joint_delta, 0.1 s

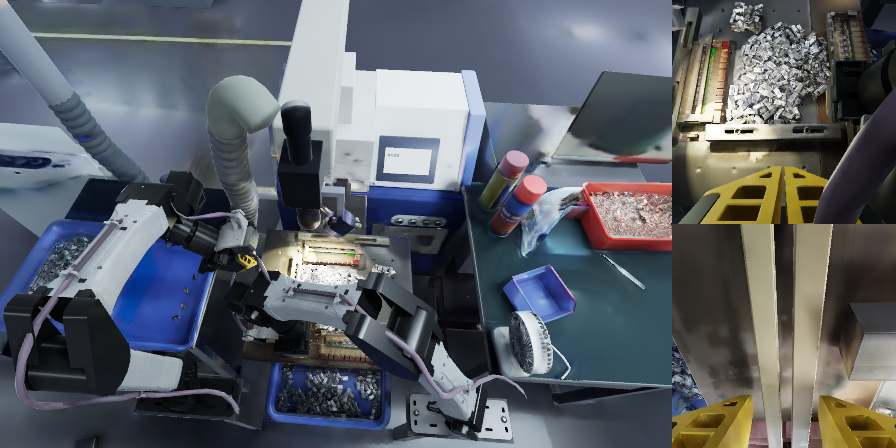R joints 70 125 92 -69 4 -19, 131 52 64, -1 -23 -97, 100 0 -1, 33. L joints 0 83 66 -75 46 90, 235 162 227, -1 -72 -69, -100 -1 2, 0. Camera -85 -30 872, 55 3 -84, 7 -100 1

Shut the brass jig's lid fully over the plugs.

R500500500500502500477
